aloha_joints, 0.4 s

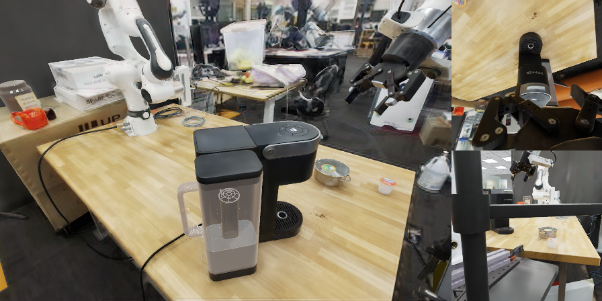R joints 11 -20 -22 -147 39 129 -103, 457 26 346, 23 56 -79, -92 40 2, 89. Camera 259 589 527, 69 -53 -50, -62 -78 -3
[0.189, -0.348, -0.392, -2.559, 0.687, 2.251, -1.803, 1.00]

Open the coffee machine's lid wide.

[0.200, -0.339, -0.401, -2.549, 0.703, 2.264, -1.824, 1.00]
